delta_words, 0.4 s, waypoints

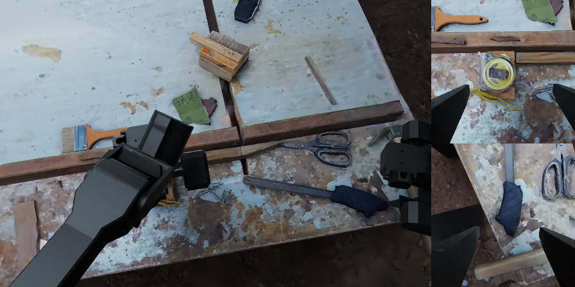R 325 597 179, -17 98 5, 23 -1 97, 63. L -109 596 205, -7 90 43, 99 0 17, 86. Camera 748, 0 91 40, 100 0 0

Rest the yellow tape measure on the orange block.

R right 0 tipaway 0 open 1 L left 2 down 1 tipaway 0
